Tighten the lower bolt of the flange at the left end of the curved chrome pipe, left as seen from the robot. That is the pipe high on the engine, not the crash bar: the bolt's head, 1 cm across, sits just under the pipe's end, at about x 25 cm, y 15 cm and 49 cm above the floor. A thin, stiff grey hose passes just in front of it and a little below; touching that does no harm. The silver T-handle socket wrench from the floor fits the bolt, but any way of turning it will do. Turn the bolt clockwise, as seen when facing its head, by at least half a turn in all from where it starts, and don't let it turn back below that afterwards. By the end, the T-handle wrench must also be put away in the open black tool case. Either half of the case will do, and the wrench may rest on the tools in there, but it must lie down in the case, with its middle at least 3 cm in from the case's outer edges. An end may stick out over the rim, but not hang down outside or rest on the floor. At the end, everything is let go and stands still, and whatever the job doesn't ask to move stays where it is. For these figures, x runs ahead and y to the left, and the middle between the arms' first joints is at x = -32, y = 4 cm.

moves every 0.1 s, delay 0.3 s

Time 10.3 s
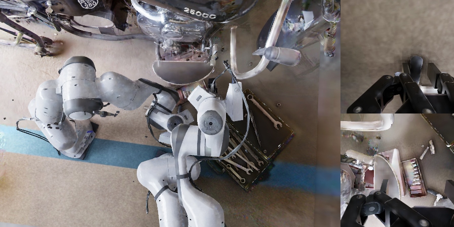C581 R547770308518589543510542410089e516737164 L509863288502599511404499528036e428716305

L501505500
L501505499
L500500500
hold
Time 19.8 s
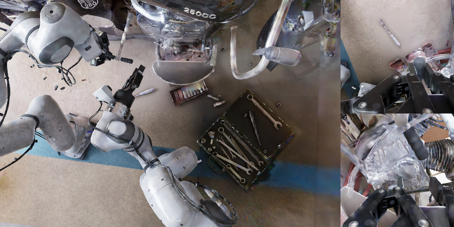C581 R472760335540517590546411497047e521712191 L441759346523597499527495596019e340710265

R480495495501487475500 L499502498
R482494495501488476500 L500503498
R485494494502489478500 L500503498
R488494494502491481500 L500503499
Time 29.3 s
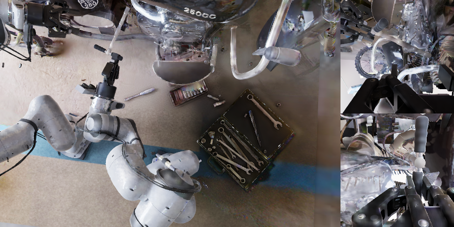C581 R450755348532478592489402481019e495699215 L420734371590544503496503600068e317732261

R495511507499502505490 L503500503504499498500
R497509505499502505490 L503501502503499499500
R498507504499502504490 L502501500
R498507503499501504490
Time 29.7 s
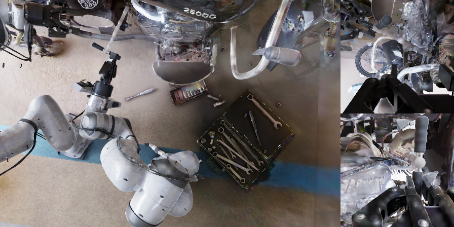C581 R448756349535476591490403479019e491699221 L421734371590543503496502600068e317732261

R498506503499501504490
R499505503
R499503502
hold
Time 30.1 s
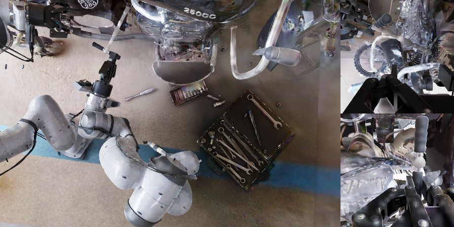C581 R447757349536477590492403479019e491698222 L421734371591542504495500600068e316733261

hold
hold
hold
hold
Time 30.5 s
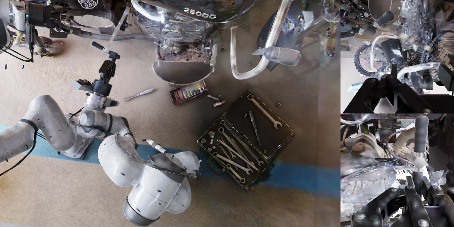C581 R447759350537479590494402480019e490698224 L421734371591542504495500600068e316733261

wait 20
R499494501499503500490
R498489502498506501490
R497484505498508502490
R495481507498509502490
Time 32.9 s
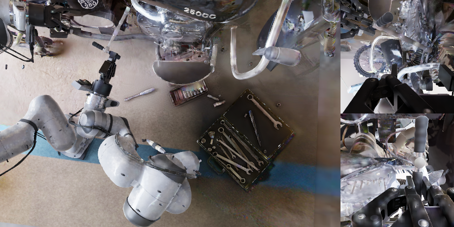C581 R447758350538479590494402479019e490698224 L421734371590543505495500600068e317733260

R495482511497508502490
R496486514496508501490
R497490516496507501490
R500494518496507501490
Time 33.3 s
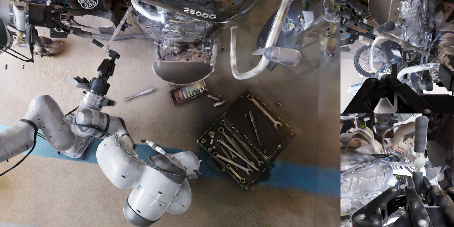C581 R448754350544480588495402481019e490698223 L421734371590543505495500600068e317733260

R503497519497505500490
R505500519497504500490
R504502516498503500490
R503502515498503500490
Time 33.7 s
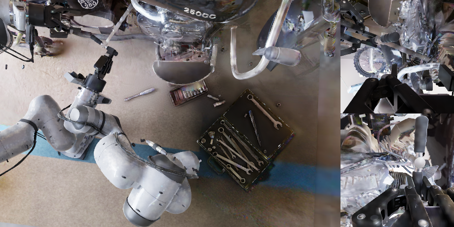C581 R447750351548482586496402482019e490698224 L421734371590543505495500600068e317733260

R503501515
R502501514
R501501514
R500502513
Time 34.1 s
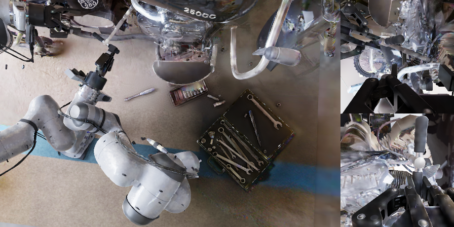C581 R449749353550483585496402483019e490698225 L421734371590543505495500600068e317733260

R500503513
R500503512
R500503512
R499503511
R499503509
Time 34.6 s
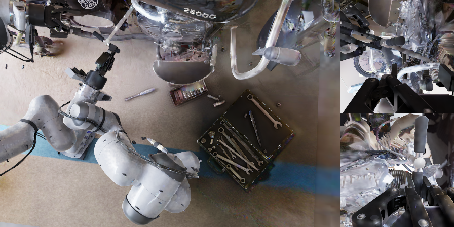C581 R449749353550483585496402483019e489698225 L421734371590543505495500600068e317733260

R499502506
R499501503
hold
R499499498
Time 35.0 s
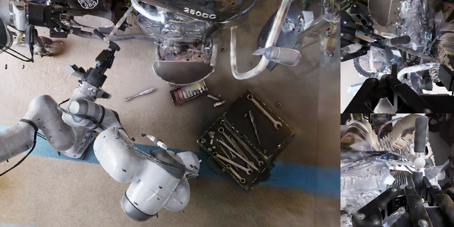C581 R449749356552485584496401485019e489698227 L421734371590543505495500600068e317733260

R500498498
R500498497
R500498497
R500498497
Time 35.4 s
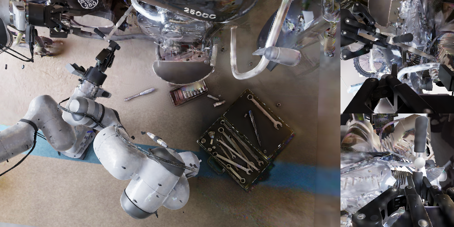C581 R449750357552485584495401485019e488698229 L421734371590543505495500600068e317733260

R500498497
R500498497
R500498497
R500498497
R500498497
R500498497
R500499498
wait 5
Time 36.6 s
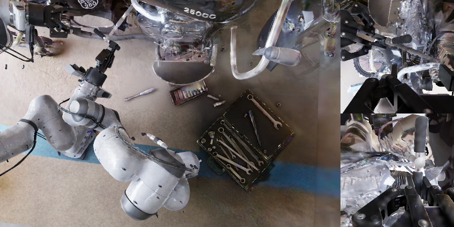C581 R449749356551484584495401485019e489698228 L421734371590543505495500600068e317733260

R500500502500499500490
R499500503
R500500504
R500500505500498500490
R500501504
R501501504
R502502504
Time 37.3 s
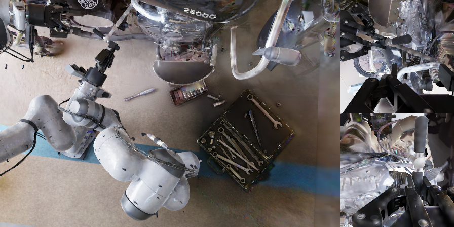C581 R449749357550483585494401484019e489698228 L421734371590543505495500600068e317733260

R502502504
R502502504
R501502503
hold
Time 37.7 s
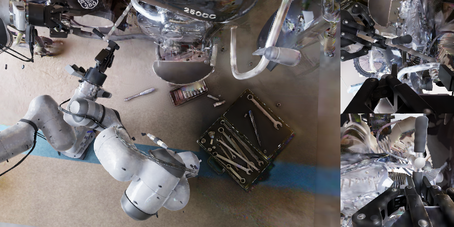C581 R449749357550483585494402484018e489698228 L421734371590543505495500600068e317733260

hold
hold
hold
hold
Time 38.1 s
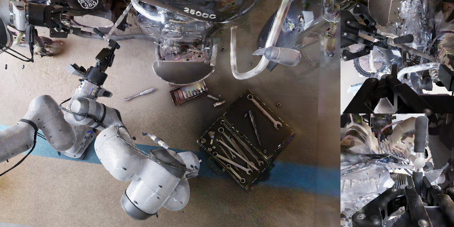C581 R449749358549484585495401484018e489698228 L421734371590543505495500600068e317733260

R502500500
R503500500
R503500499
R504501499
R505501499
R505501500
R505501500
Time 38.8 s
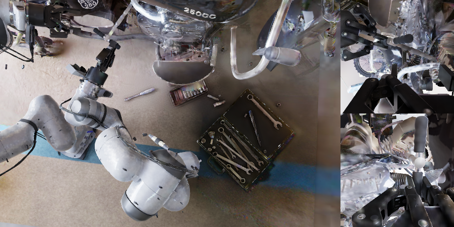C581 R449749357549484586495401484018e489698227 L421734371590543505495500600068e317733260

R505501500
R504501500
R503501500
R502501500
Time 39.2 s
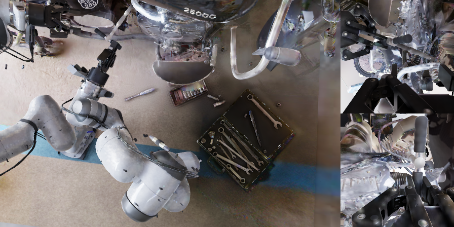C581 R450750357549484586495401484018e489698227 L421734371590543505495500600068e317733260

R502501501
R502501501
R502501501
R502501501
R502501501
R502501501
R502501501
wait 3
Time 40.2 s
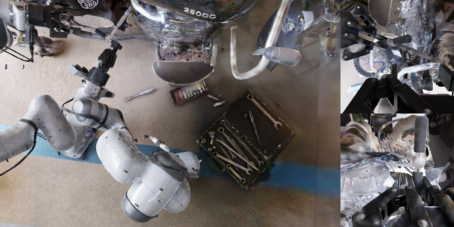C581 R451750357549484586495401484018e490698226 L421734371590543505495500600068e317733260

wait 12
R499501500
R499500502
R499500503
R499499504
R499499505
R499498506
R499498506
R499498506
R499498506
R499498506
R499498506
R499498505
R499499504
R499499504
R502505504506497502490
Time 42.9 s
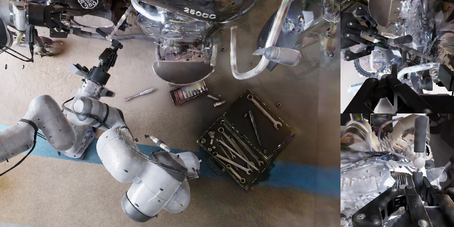C581 R452750358549484585495401484019e490698226 L421734371590543505495500600068e317733260

R506512504512494505490
R510518504517491507490
R515520504520490508490
R513515502519491513490
R510509502517492518490
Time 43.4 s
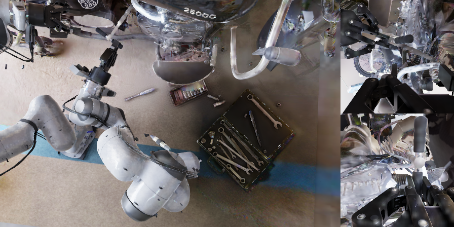C581 R452751359547481586499402479019e489698228 L421734371590543505495500600068e317733260

R506503501515492522490
R505501501514493524490
R505501501513493524490
R505501501513493524490
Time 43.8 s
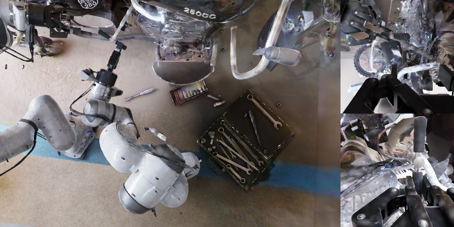C581 R454756359541472587516408463019e488698232 L421734371590543505495500600068e317733260

R505501502513493524490
R505501503513493524490
R505501503513493524490
R505501503513493525490
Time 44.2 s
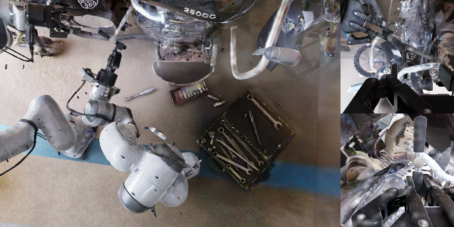C581 R453756360540472587540420455019e488698233 L421734371590543505495500600068e317733260

R505501504513493525490
R505501504513493525490
R504500505513493525490
R503500504513494525490
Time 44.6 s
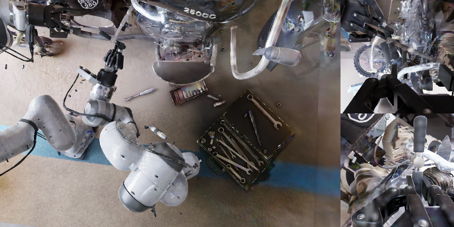C581 R453757360540472587562439451019e488698233 L421734371590543505495500600068e317733260

R502498504513494525490
R501497504513493525490
R501495504514493525490
R501494505514493525490
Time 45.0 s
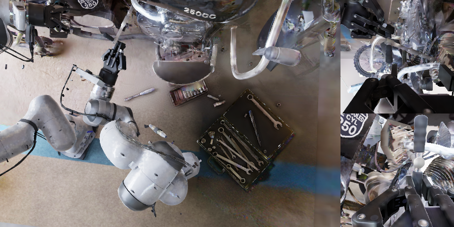C581 R454758360540472587579462452019e487698234 L421734371590543505495500600068e317733260

R501493505514493525490
R501492506514494525490
R502491506514494525490
R502491505514494525490
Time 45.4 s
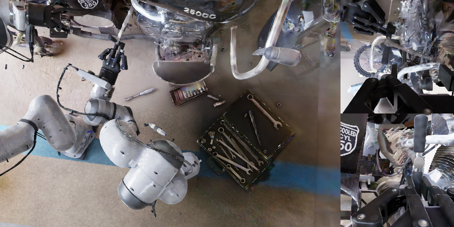C581 R453759361540472587589489456019e487698235 L421734371590543505495500600068e317733260

R503490505514494525490
R503490504515494525490
R504489504515494525490
R504489503515494525490
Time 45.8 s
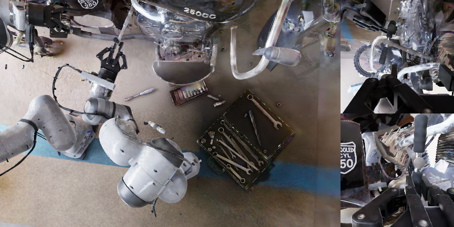C581 R452759362540473588592516464018e487699236 L421734371590543505495500600068e317733260

R505489503514494525490
R506489503514495525490
R506489503514495526490
R507490503514495526490
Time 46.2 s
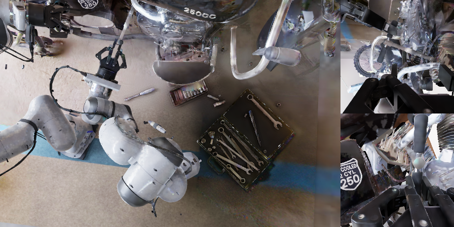C581 R451758363539473588587542475018e487699237 L421734371590543505495500600068e317733260

R508490503514495526490
R508491503514495526490
R509491503514495525490
R509492503514495525490
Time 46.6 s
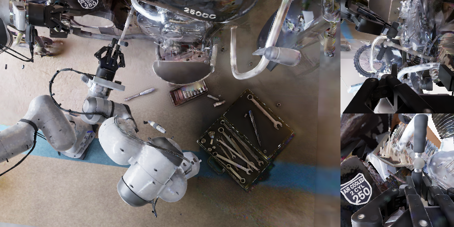C581 R450757363539472588575565488019e487699237 L421734371590543505495500600068e317733260

R509492501513495525490
R510492501513495526490
R510492502513495526490
R510491502513495526490
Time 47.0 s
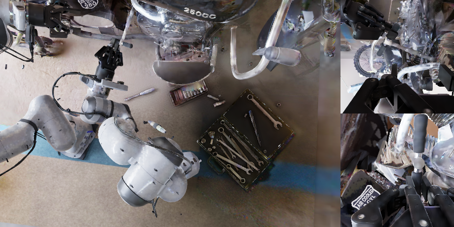C581 R450756363538472588556583502019e487699237 L421734371590543505495500600068e317733260

R510491501513495526490
R511491501513495526490
R512491502513495526490
R512491501513495526490
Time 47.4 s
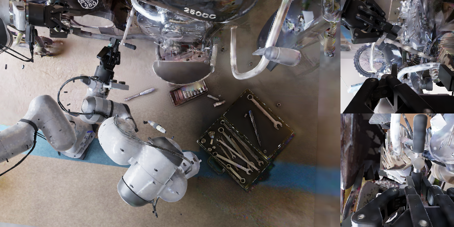C581 R449756363538472588533593516019e487699237 L421734371590543505495500600068e316733260

R513491501513495526490
R513491500513495526490
R514492500513495526490
R514493500513496526490
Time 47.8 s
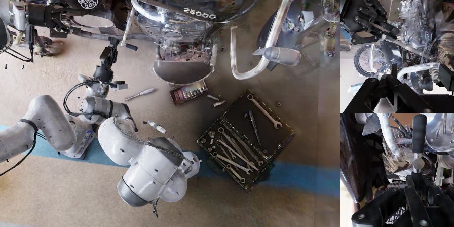C581 R449755363538471588507596528019e487699237 L421734371590543505495500600068e316733260

R515494499512496526490
R515495499512496526490
R515496499512495526490
R515498498512495526490
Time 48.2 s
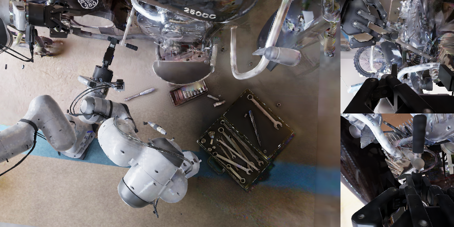C581 R449754363538471588480590539019e487698236 L421734371590543505495500600068e316733260

R515499497511495527490
R515500496511495527490
R515502495511495527490
R515503495511495527490
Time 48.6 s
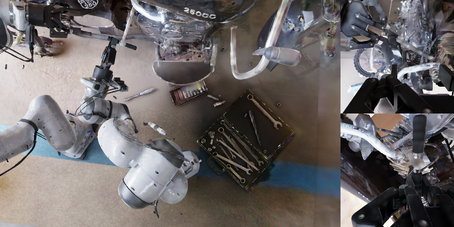C581 R449752362538470587459579546019e487698236 L421734371590543505495500600068e316733260

R515504496510494527490
R515504496510494527490
R515505497507497520490
R513506497503499512490
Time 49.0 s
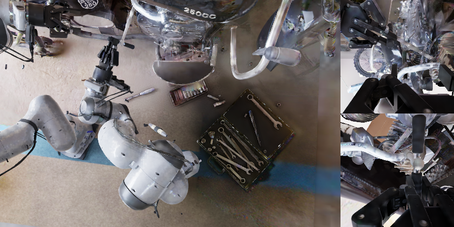C581 R449751362539469587435558550019e488698235 L421734371590543505495500600068e316733260

R512506497501501507490
R512506496500502504490
R500500500500500500490
hold
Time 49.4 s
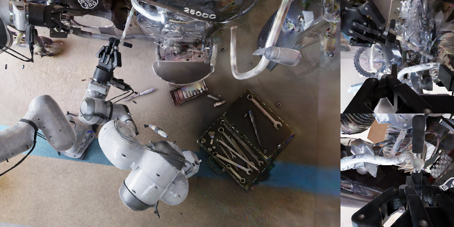C581 R450751361539469587423541549019e488698234 L421734371590543505495500600068e316733260

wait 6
R497502493
R495505487500500500490
R494508475500497500490
R492512462500495500490
R495513448498495498490
R497513435495496497490
R503507427491499494490
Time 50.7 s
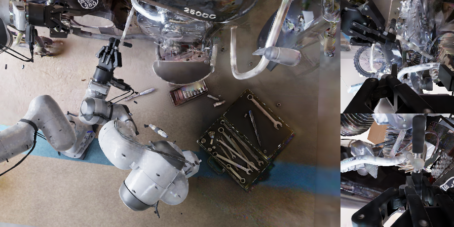C581 R450751361539469587422540549019e488698233 L421734371590543505495500600068e316733260

R517494430488504492490
R526485443489508491490
R531478447489509490490
R532478448488510489490
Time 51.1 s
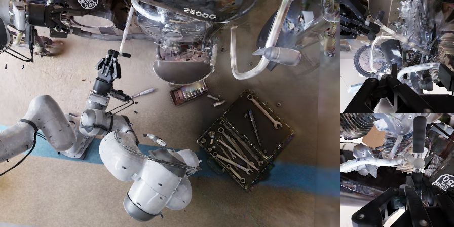C581 R448757349536474590422544544018e491698225 L421734371590543505495500600068e316733260

R529482452488509489490
R531484452487509490490
R533486452486510490490
R531489457487509492490
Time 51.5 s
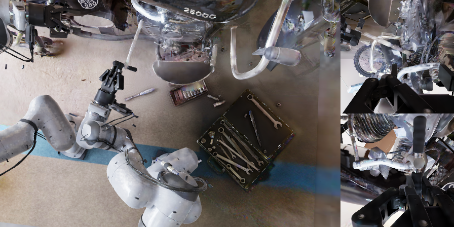C581 R454753337543483589429554545018e501701210 L421734371590543505495500600068e316733260

R534491457486510493490
R539494457485511494490
R536496463487510495490
R540499463487511496490
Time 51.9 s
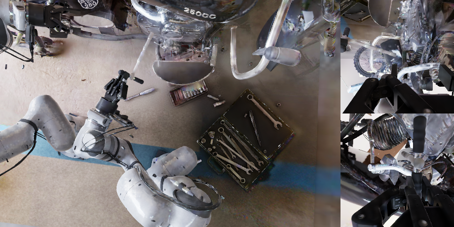C581 R461750326550491586437564543018e511705199 L421734371590543505495500600068e316733260

R545503463486513497490
R541505467487512498490
R543508468487512500490
R546511469486513502490
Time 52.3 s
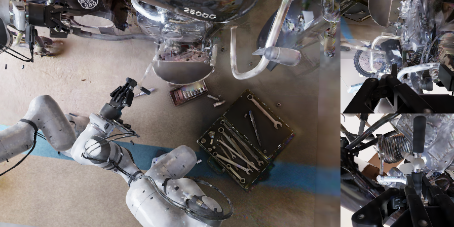C581 R469749318558502581442570540018e519710192 L421734371590543505495500600068e316733260

R544512471487512502490
R545514471487512503490
R547516470486513504490
R544516471486512503490
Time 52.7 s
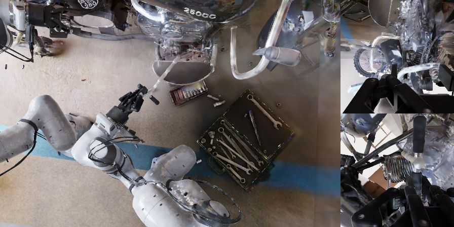C581 R479752311567513573444573539018e524714189 L421734371590543505495500600068e316733260

R546517471486512504490
R547518471485513505490
R546518471486512505490
R547519470486513505490
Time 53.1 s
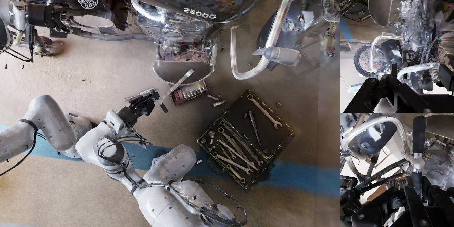C581 R490756306574525562443573538018e528718186 L421734371590543505495500600068e316733260

R549520470485513506490
R547520470486513506490
R548521470486512506490e517526485
R547522469486512506490e517527485
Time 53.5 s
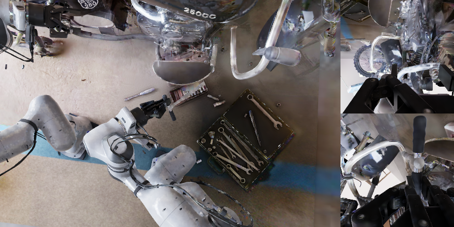C581 R502760300579537550442572538018e532722183 L421734371590543505495500600068e316733260

R545523469487511506490
R544524469487511507490
R545525468487512507490
R543525469487511507490
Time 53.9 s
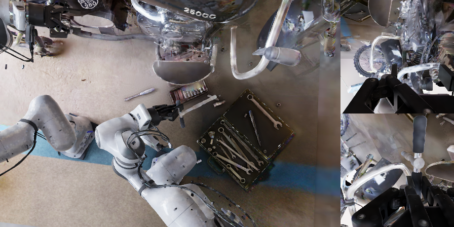C581 R514765295581547535442571539018e535727179 L421734371590543505495500600068e316733260

R543525469488511507490
R543525469488510507490
R542523470489510507490
R543523471490509506490
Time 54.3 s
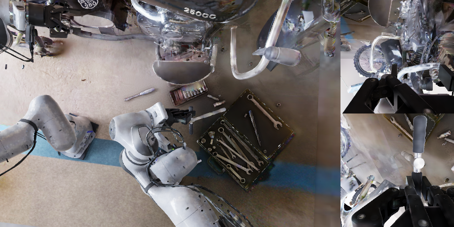C581 R526771289580557521440569540018e536733175 L421734371590543505495500600068e316733260

R544524472490509506490
R543524472490509506490
R543525471490509506490e499526484
R542525471491509506490e497523485
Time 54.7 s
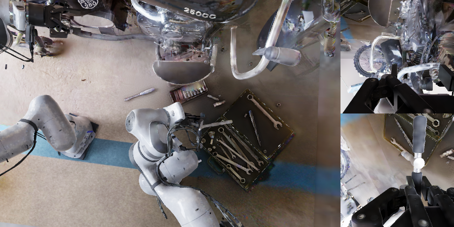C581 R538778283576565507439566543018e535738170 L421734371590543505495500600068e316733260

R542526471491509507490
R529520477492505505490
R528519477491505505490
R530520477491506505490
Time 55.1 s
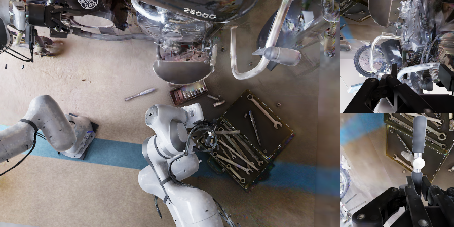C581 R550784277570571495439564548018e532743166 L421734371590543505495500600068e316733260

R535523475490508506490
R527517480491505505490
R528516481491505506490
R530516482491506506490
